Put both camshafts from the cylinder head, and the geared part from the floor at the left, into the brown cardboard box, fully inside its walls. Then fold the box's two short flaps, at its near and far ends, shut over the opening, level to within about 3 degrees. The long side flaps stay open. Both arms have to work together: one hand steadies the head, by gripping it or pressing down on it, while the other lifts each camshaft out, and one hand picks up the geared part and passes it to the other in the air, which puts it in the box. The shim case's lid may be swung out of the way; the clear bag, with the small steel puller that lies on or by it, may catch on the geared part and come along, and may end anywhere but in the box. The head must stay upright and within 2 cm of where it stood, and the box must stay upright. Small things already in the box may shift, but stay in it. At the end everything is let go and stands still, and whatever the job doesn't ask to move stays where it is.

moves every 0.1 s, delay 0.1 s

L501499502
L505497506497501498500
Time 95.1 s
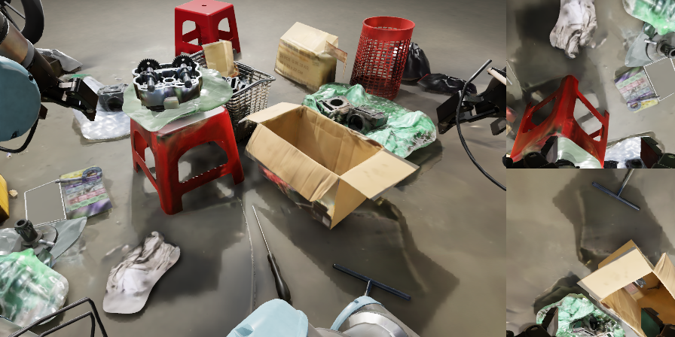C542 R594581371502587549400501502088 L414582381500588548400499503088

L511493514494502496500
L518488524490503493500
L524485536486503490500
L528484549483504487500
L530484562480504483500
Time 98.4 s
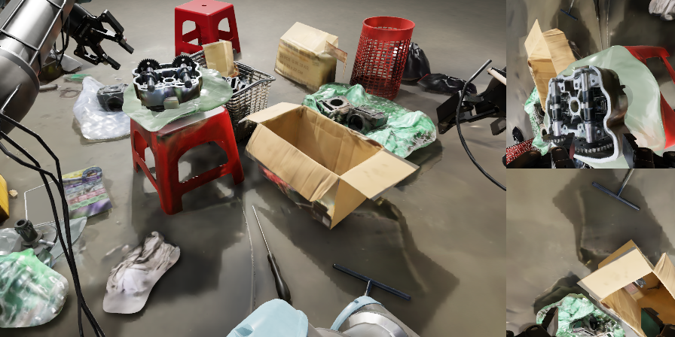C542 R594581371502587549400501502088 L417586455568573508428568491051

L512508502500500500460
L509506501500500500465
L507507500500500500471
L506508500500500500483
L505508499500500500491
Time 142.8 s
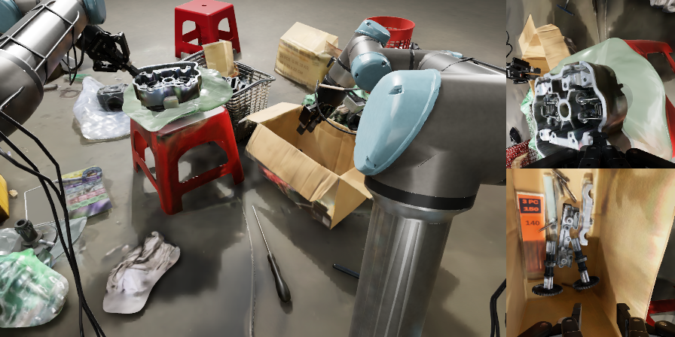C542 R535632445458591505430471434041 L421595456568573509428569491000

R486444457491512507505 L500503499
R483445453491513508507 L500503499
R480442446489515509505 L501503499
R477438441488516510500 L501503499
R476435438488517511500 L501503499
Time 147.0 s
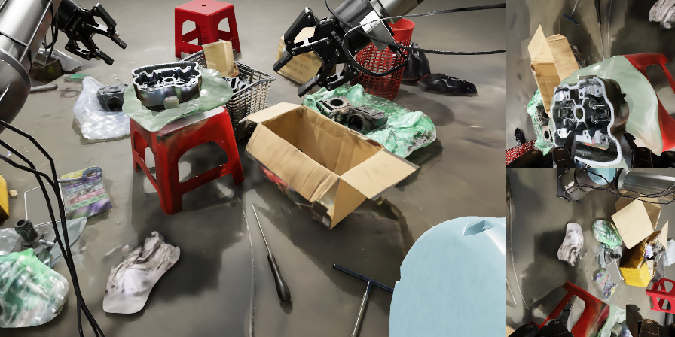C542 R513564383429571503429429503060 L415580450568573508428568491053

hold
hold
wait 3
L497505500501501501500
L487515496503502504500
L472532490506505509500
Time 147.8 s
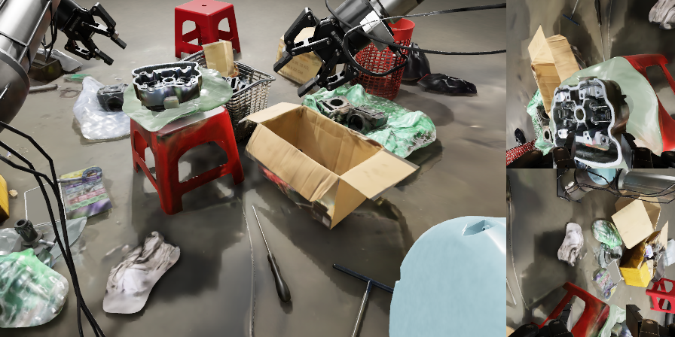C542 R513564383429571503429429503060 L415580450568573508428568491053

L454552480509508514500
L435571469511512520500
L419589455513516525500
L433573461510513521500
L425582450510516524500
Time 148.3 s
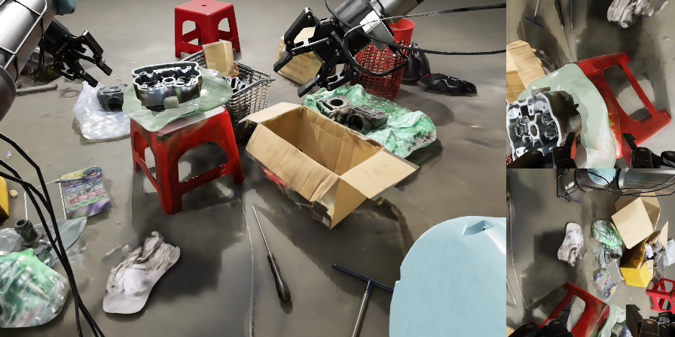C542 R513564383429571503429429503060 L401597443556582509417556504053

L418589437509519526500
L434572447507515521500
L426580432506518524500
L422585419504521526500
L438568433503517521500
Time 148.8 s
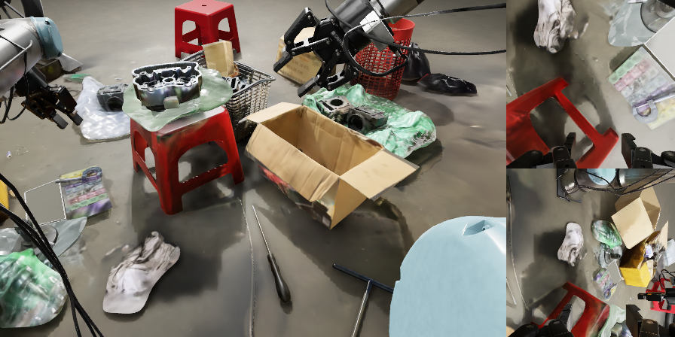C542 R513564383429571503429429503060 L379621426536593509409534523053

L434572421501519522500
L436571413499520523500
L450556430499516518500
L451555424498516518500
L455550425497515517500
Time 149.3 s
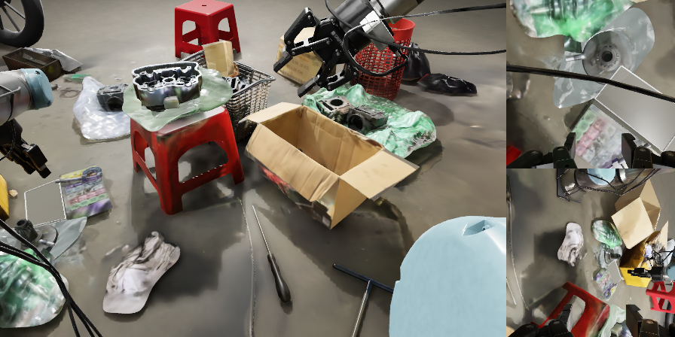C542 R513564383429571503429429503060 L360642402516599505410512541053

L460545429497514515500
L469536441497512512500
L479524460498508508500
L488514476498505505500
L493507488499502503500
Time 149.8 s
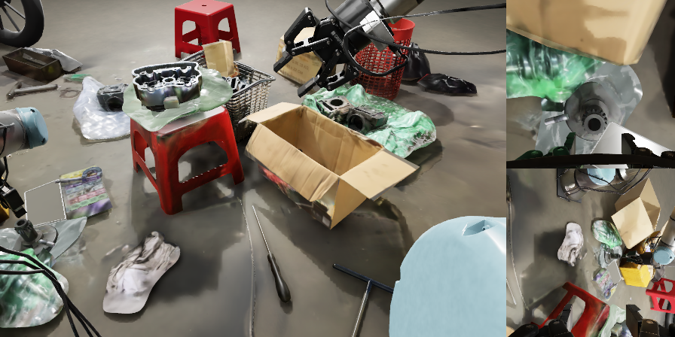C542 R513564383429571503429429503060 L349655382502600500415501553053

L497503494
L498501498
hold
hold
hold
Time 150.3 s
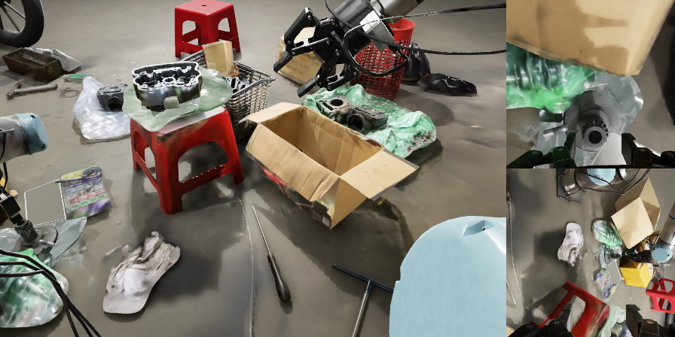C542 R513564383429571503429429503060 L349656381500600500415500553053

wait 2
L501506501
L502511501
L503517502500500500506
L504522501500500500506
L504524502500501500507
L503525501500501500507
L503525501
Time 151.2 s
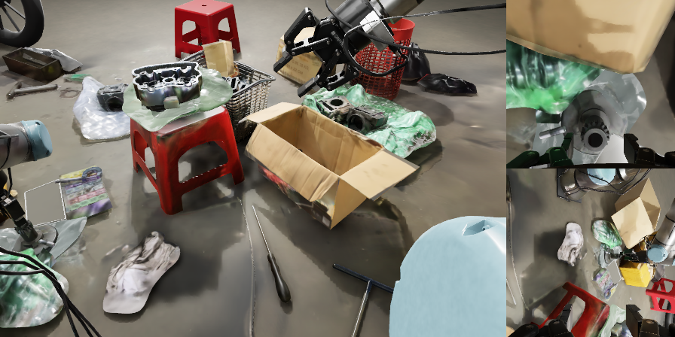C542 R513564383429571503429429503060 L349660381500600500415500553058

L502525500
L502524500
L501523500
L501520500
L501517500
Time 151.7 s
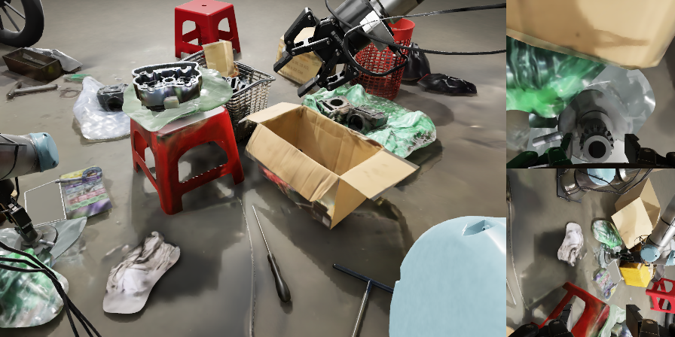C542 R513564383429571503429429503060 L349667381500600500416500554059

L501512500499500499460
L501508500499500499460
L501505499500500499460
L501503500
L500502500500500500460
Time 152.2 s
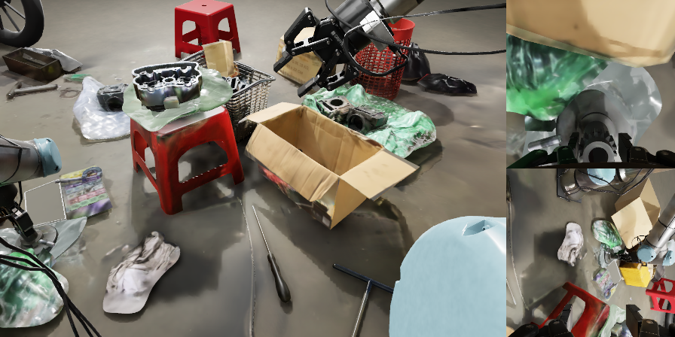C542 R513564383429571503429429503060 L350670381500600500416500554040

L500501499500500500467
L500501499500500500467
L500501499499500500467
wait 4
L499499502
L498497505
L497493507
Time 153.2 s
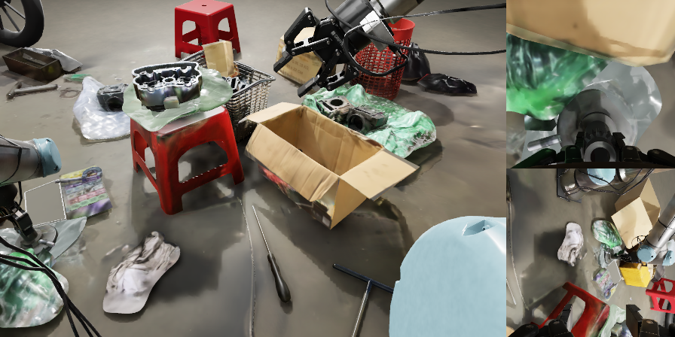C542 R513564383429571503429429503060 L350670382500600500416501554034

L496490509
L497483508
L497477506
L498473504
L499469502
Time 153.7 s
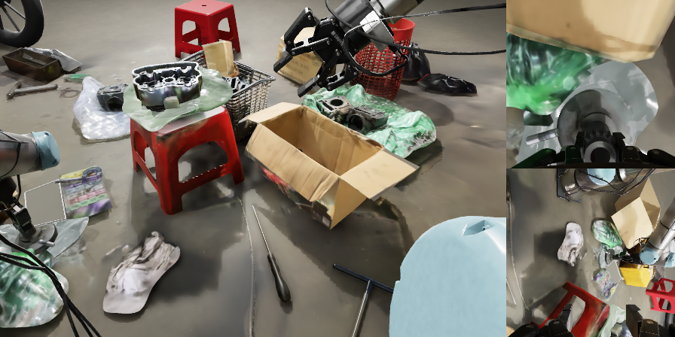C542 R513564383429571503429429503060 L349668383501600499416501554034

L499467502
L499467501
L500466500
L500467499
L502465496
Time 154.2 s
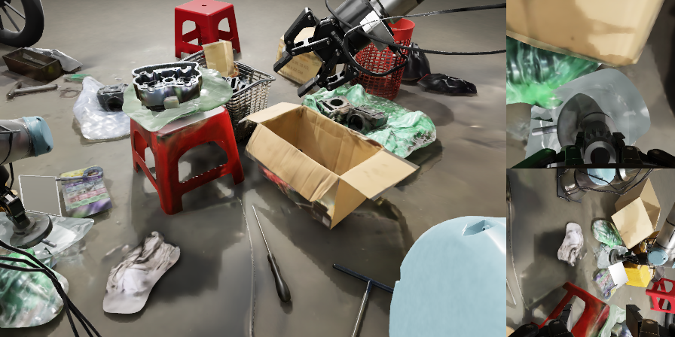C542 R513564383429571503429429503060 L349659383501600499416501554034

L503463493
L505460489
L506459487
L506461486
L506465487
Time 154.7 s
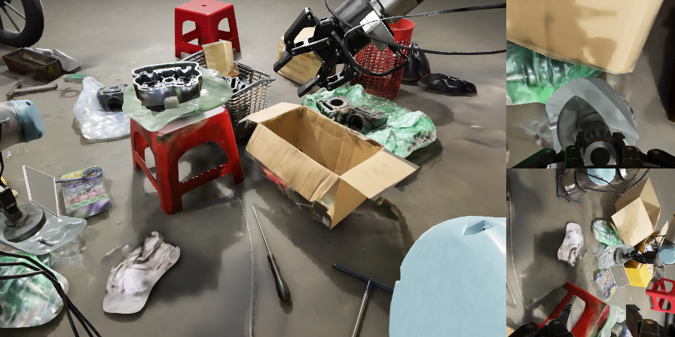C542 R513564383429571503429429503060 L350649381501600499416501554034

L505474490
L504482494
L502489497
L501493499
L501495500
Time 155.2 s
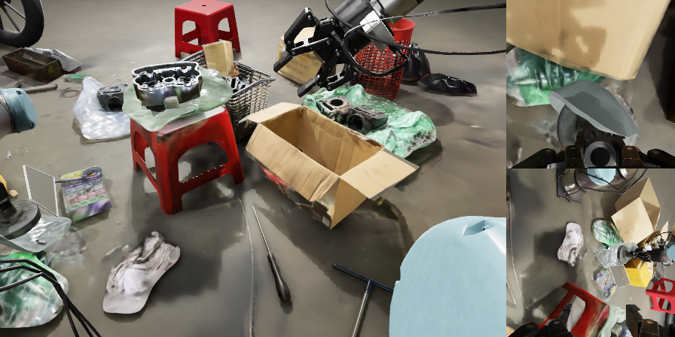C542 R513564383429571503429429503060 L351642378501600499416501554034

L500497500
L500498500
hold
hold
hold
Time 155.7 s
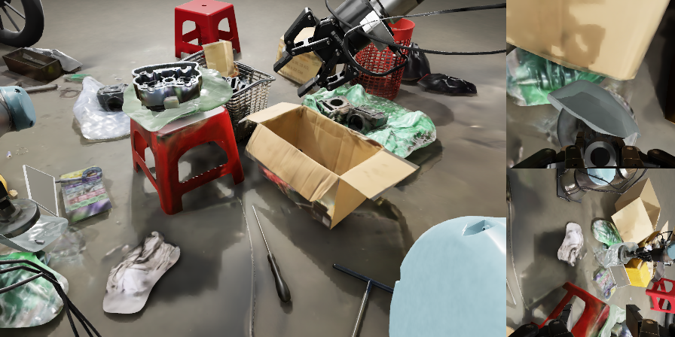C542 R513564383429571503429429503060 L351641378500600499416501554034

hold
L507496497500498498490
L513492494499496495490
L520488492498495492490
L524485491497493490490
L525484492496492488490
L525484494496492487490
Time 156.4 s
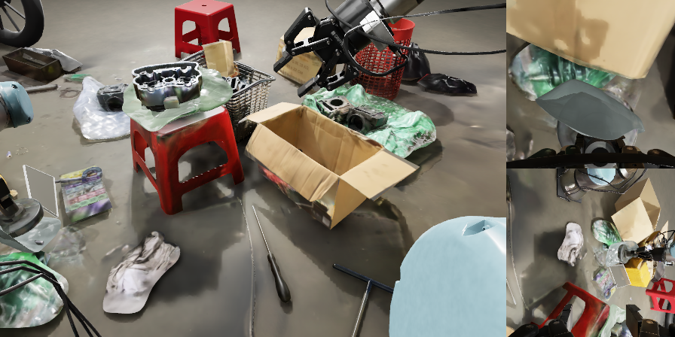C542 R513564383429571503429429503060 L355638377506600498414506550034

L524485495495491486490
L524486496495491486490
L523487497495491486490
L523487498495491486490
L523487498495491486490
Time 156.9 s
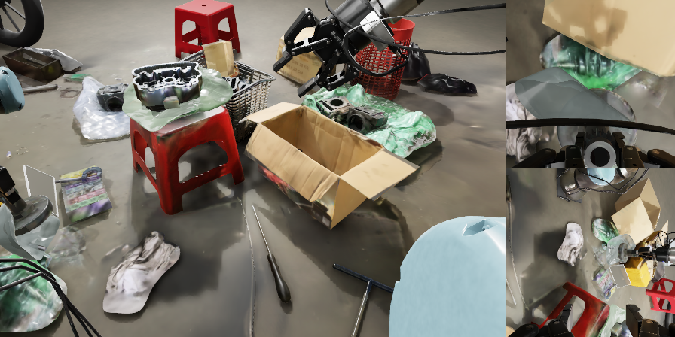C542 R513564383429571503429429503060 L362634375520598495412520542034

L523487498495490486490
L523487498495490486490
L523487498495490486490
L523487498495491486490
L523487498495491486490
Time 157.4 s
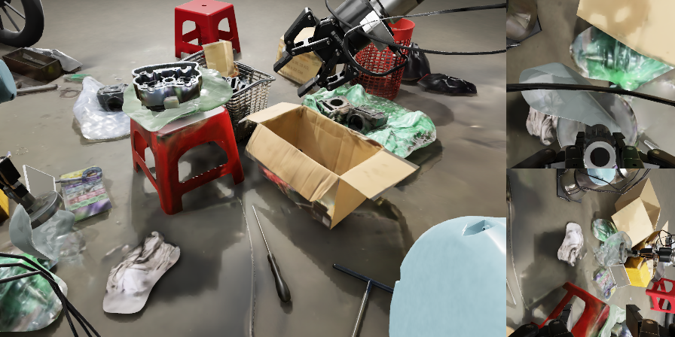C542 R513564383429571503429429503060 L369630375534594493412534532034

L523487498495491485490
L523487498495491485490
L523486498495490485490
L524486499495490486490
L528483499495490486490
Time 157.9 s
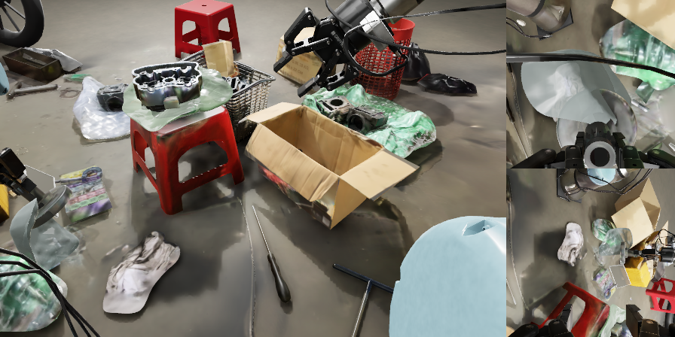C542 R513564383429571503429429503060 L376625374548587493415549522034

L532481500495491486490
L541475501495491487490
L549470503496492487490
L560463505496493489490
L569458506497494490490
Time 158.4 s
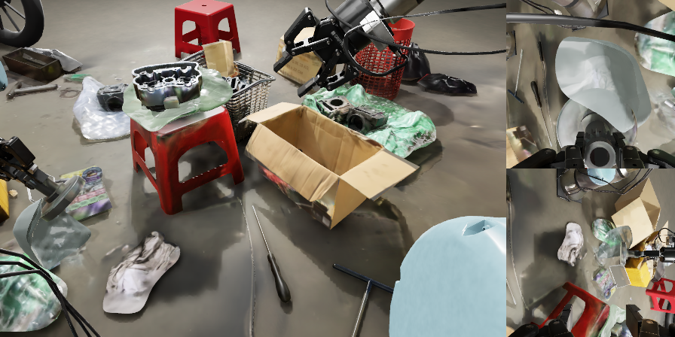C542 R513564383429571503429429503060 L387619375561579494421561512034

L576454506497495492490
L580452506497495492490
L562463504498497494490
L563462504498497495490
L564461505498497495490
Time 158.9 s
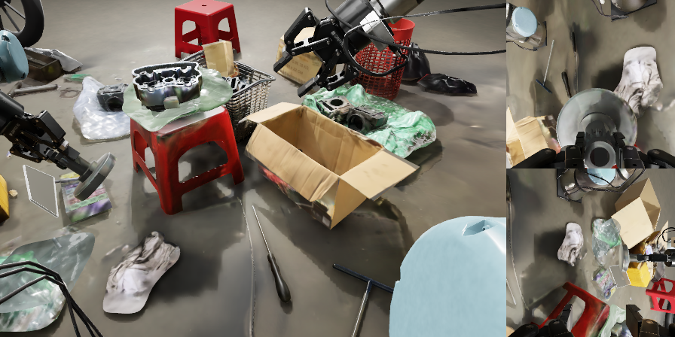C542 R513564383429571503429429503060 L408606378567574496426567506034

L571457506499497496490
L577454506499498496490
L560464504499498497490
L562463503
L564461504
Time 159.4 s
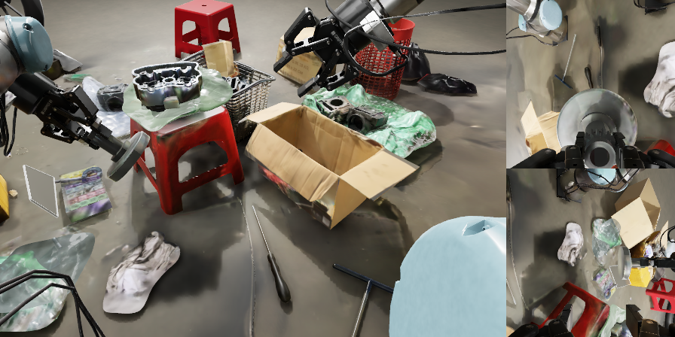C542 R513564383429571503429429503060 L427594380570571497429570503034

L571456505
L577452505
L560462504
L562461503
L564460503
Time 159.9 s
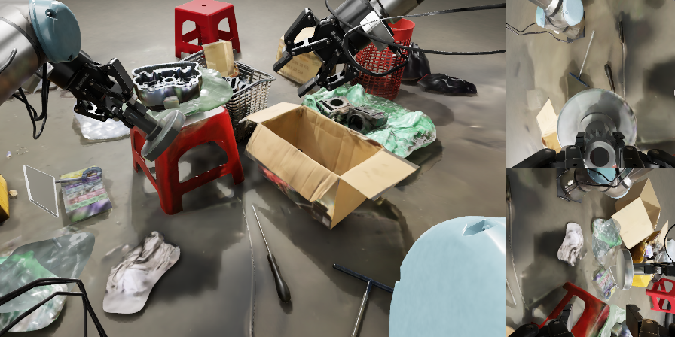C542 R513564383429571503429429503060 L447582382570571497429570503034

L570456504
L576453505
L560463503
L556465503
L553468503
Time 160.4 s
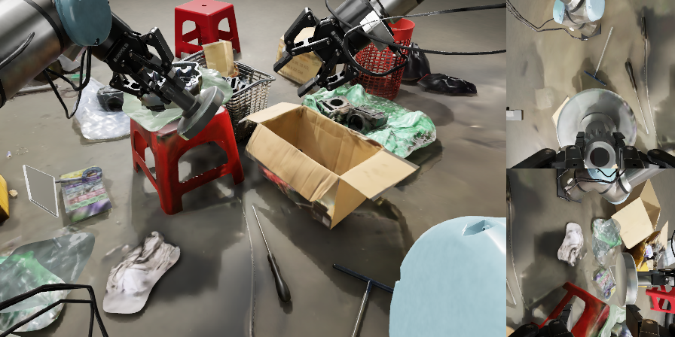C542 R513564383429571503429429503060 L467570383570571497429570503034

L546472503
L541475503
L529483502
L519489502
L510494501
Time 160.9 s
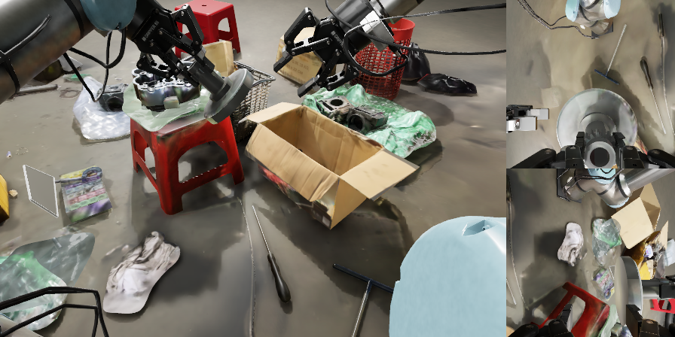C542 R513564383429571503429429503060 L479562384570571497429571503034

L505497501
L503499501
hold
hold
hold
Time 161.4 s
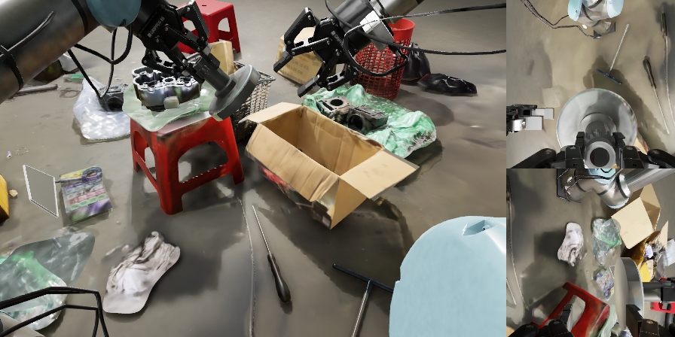C542 R513564383429571503429429503060 L481561384571571497429571503034

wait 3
R491493501
R482487501
R474481502
R468478502
R470482502
R473487502
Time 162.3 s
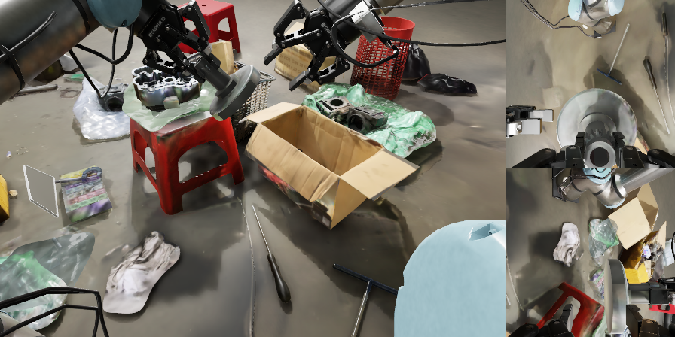C542 R508560383429571503429429503060 L482561385571571497429571503034

R479492502
R483498502500500500495
R486502502500500500495
R488505501500500500495
R490507501
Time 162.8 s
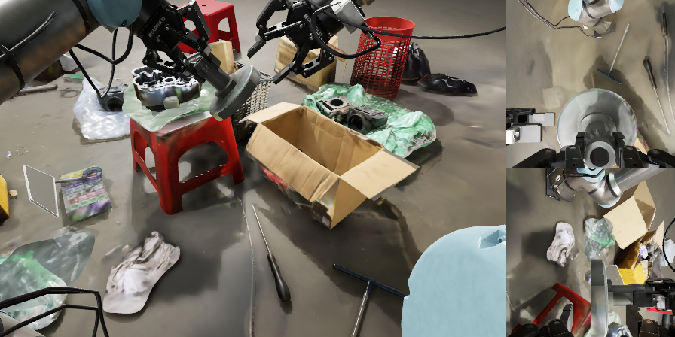C542 R502558383429571503429429503059 L482561385571571497429571503034

R491508501500500500494
R492507501
R493507501
R494506501
R495506501
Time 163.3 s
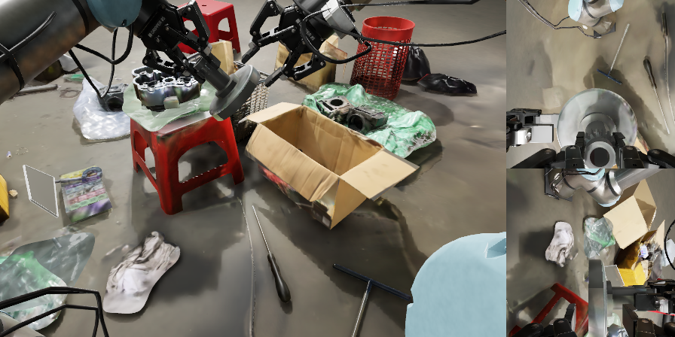C542 R499560384429571503429429503053 L482561385571571497429571503034

R495505500
R496505500
R496504500
R496504500
R497504500
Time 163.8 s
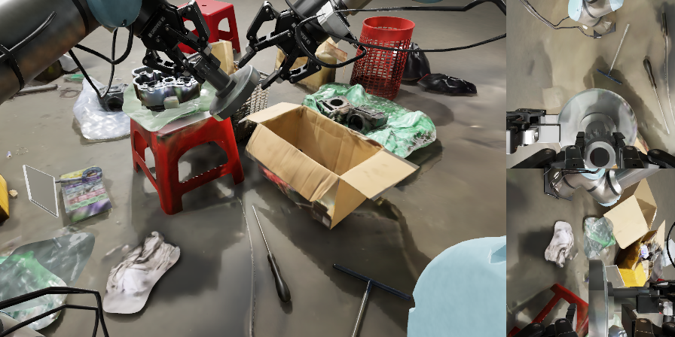C542 R498561384429571503429429503052 L482561385571571497429571503034

R497503500
R497503500
R497503500
R497503500
R497503500
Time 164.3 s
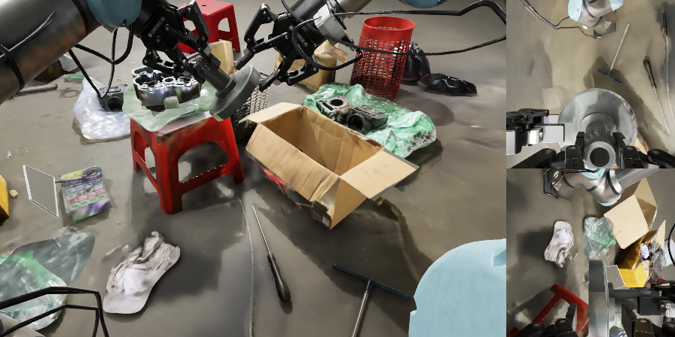C542 R497562384429571503429429503052 L482561385571571497429571503034

R497503500
R497503500
R497503500
R498503500500500500460
R498502500500500500460
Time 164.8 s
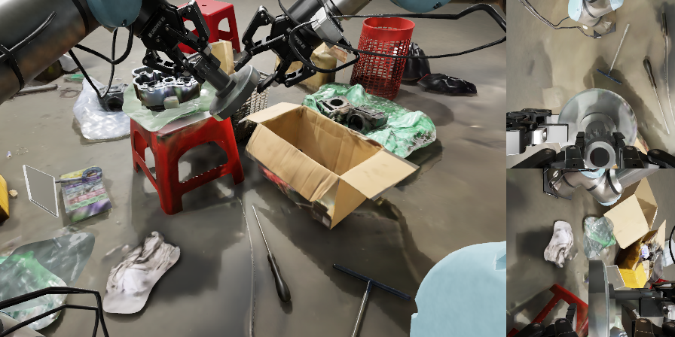C542 R496563384429571503429429503052 L482561385571571497429571503034

R499501500500500500460
hold
R500501500500500500460
R500501500500500500472
R499499500500500501478
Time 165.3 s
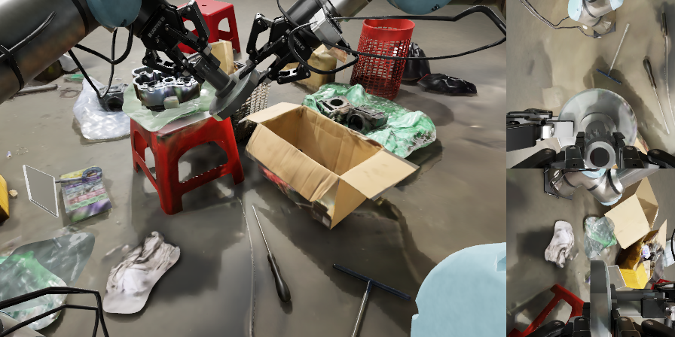C542 R496564384430571503429430503022 L481561385571571497429571503034

R499499500500500501478
R499499500500500500478
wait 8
L500499499500500500519
L500499499500500500519
L500499499500500500519
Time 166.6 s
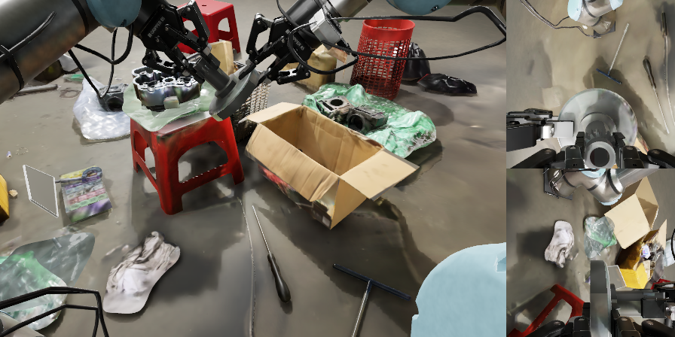C542 R496564384430571503429430503022 L481561385570571497429571503034

L500500499500500500519
L500500500500500500517
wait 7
L492492501
L485484501
L476476501500500500507
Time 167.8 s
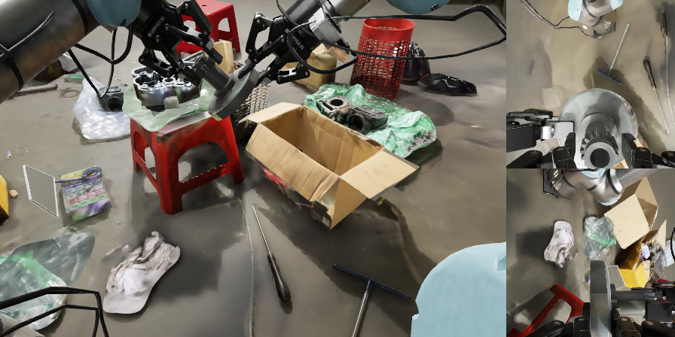C542 R495563384430571503429430503022 L481560385570571497429571503053

L471470501500500500507
L468468501500500500522
L468467501500500500522
L469469501500500499529
L471471501500500499528
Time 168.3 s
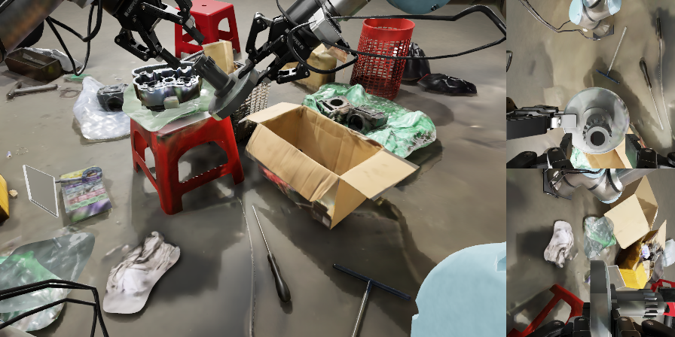C542 R495563384430571503429430503022 L473552385570571497429570503066

L479478501500500499517
L486485501500500500513
L492491500
L496495500
L498498500
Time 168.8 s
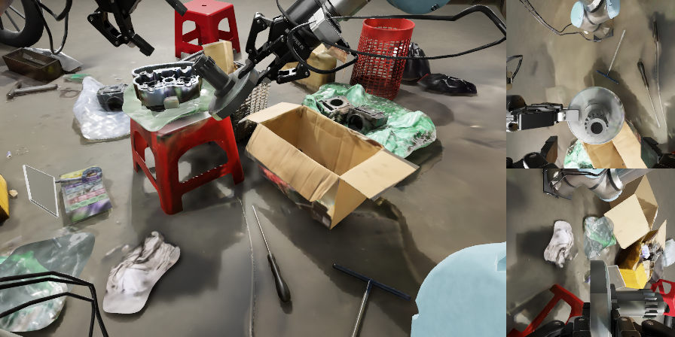C542 R495563384430571503429430503022 L467546385571571497429571503088

hold
hold
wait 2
R503503503501500499490
R510512509504498495490
R523525520508494489490
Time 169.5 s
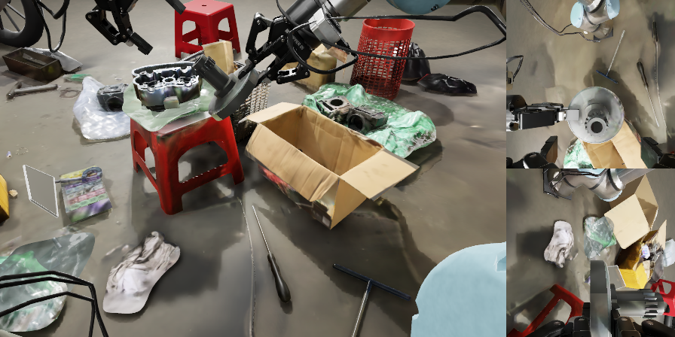C542 R495564384430571503429430503022 L466546385571571497429571503088

R538540532513490482490
R555554545517485474490
R571564555519481467490
R585570563521477462490
R597571568520474458490
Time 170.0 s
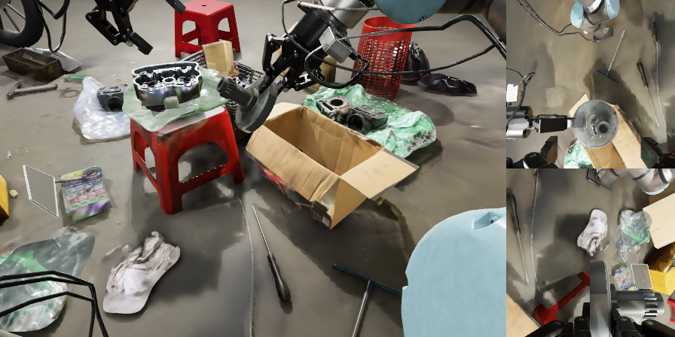C542 R507576394445583506417446485022 L466546385571571497429571503088

R578553554515480467490
R584549554513479465490
R588545553511478464490
R595542554510477461490
R596538553508477461490
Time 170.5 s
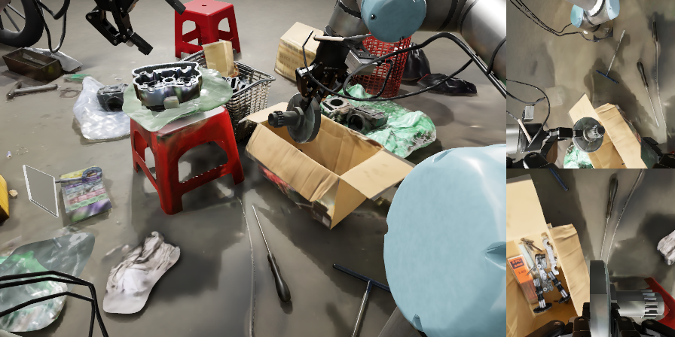C542 R533594412477596513411485458022 L466546385571571497429571503088

R590531548505478463490
R577524539503482468490
R558516529501487476490
R539509519501492484490
R523504511500495491490
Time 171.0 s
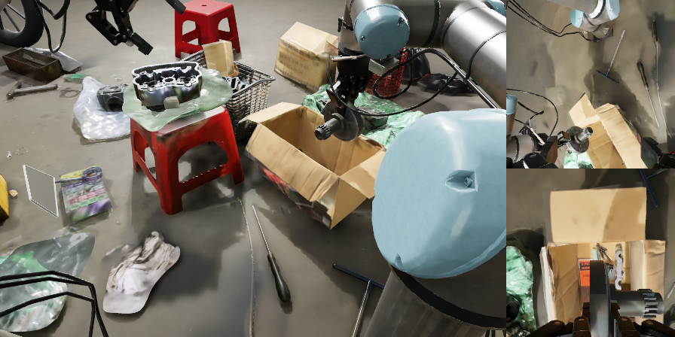C542 R557603425509598518422518440022 L467546385571571497429571503088

R512501506500498495490
R506500503
R504499502
R502499502
R501499501
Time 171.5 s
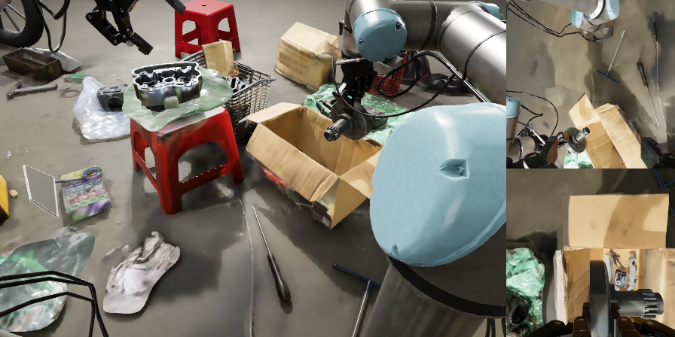C542 R561604427514597518425522438022 L467546385571571497429571503088

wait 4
R500508502
R501528507
R503557513
R504590515
R505615513
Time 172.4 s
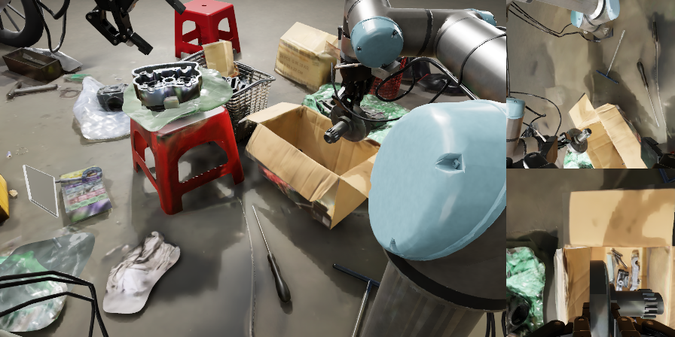C542 R561609429514597518425523438022 L467546385571571497429571503088

R505630507
R504604502
R503600495
R502588490
R502573489
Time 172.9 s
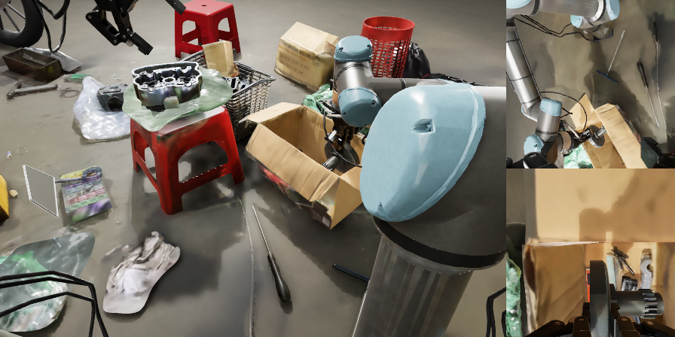C542 R563642432514597518425523438022 L467546385571571497429571503088

R501552490
R501532493
R500518495
R500509497
R500505498
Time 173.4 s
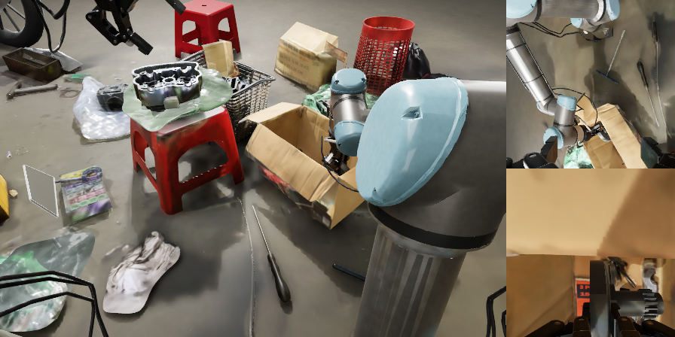C542 R563656430514597518425523438022 L467546385571571497429571503088

R500503498
R500502499
hold
hold
hold
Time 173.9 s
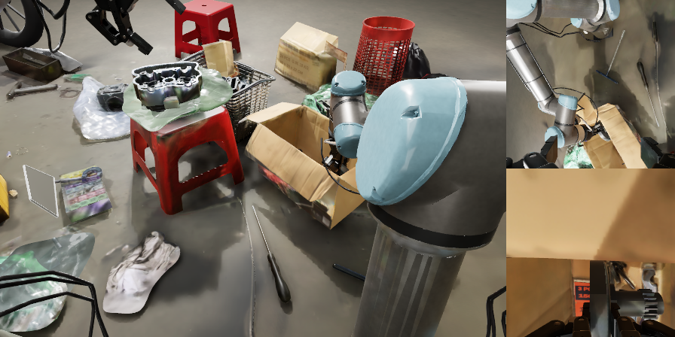C542 R563658429514597518425523438022 L467546385571571497429571503088

R500503500
R500506500
R500508500
R500510500
R500509500
R500508500
R500505500
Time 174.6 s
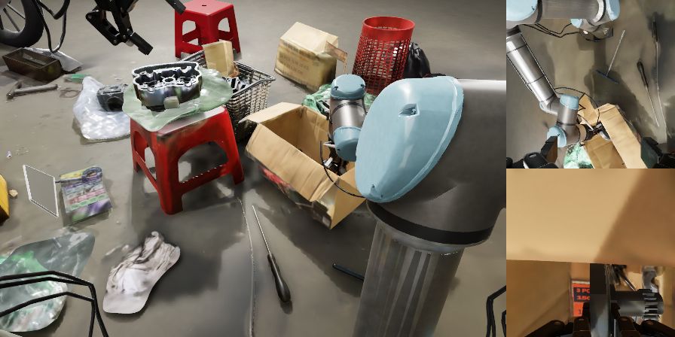C542 R563660429514597518425522438022 L467546385571571497429571503088

R500503500
R500501501500500500524
R500500501500500500524
R500500501500500500524
R500500501500500500524
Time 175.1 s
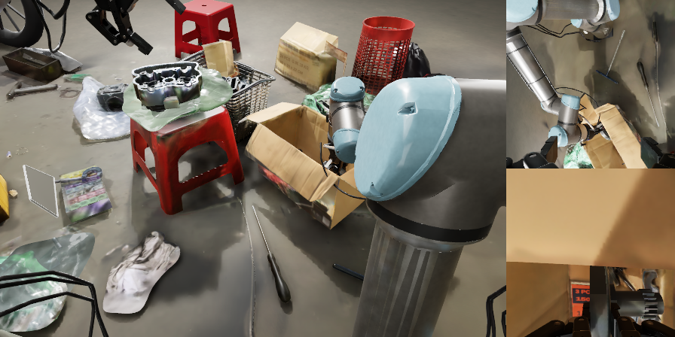C542 R563661429514597518425522438023 L467546385571571497429571503088

R500499501500500500522
R500500500500500500507
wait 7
R499486500
R497472500
R496448501
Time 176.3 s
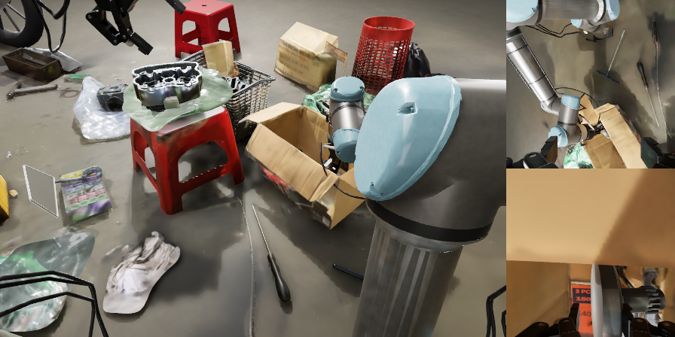C542 R563661429514597518425522438046 L467546385571571497429571503088

R495428502501500501500
R502418503498500506495
R510414503495500512495
R522425504491501518489
R532436504489501523489
